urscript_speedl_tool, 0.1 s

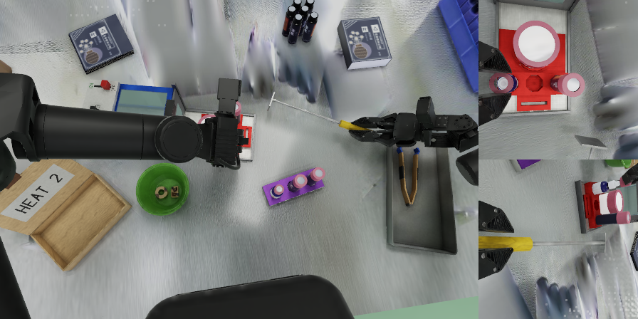R 343 752 309, -76 59 26, 32 0 95, 20. L -24 700 252, 3 94 34, 100 0 -9, 27. Camera 830, 0 96 27, 100 0 0

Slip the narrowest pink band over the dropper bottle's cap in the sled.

speedl(in_tool([0.000, 0.000, 0.000, 0.00, 0.00, 0.00]), a=5) # right
rq_move(255) # right
speedl(in_tool([-0.011, 0.000, 0.030, 0.00, 0.00, 0.00]), a=5) # left
rq_move(217) # left
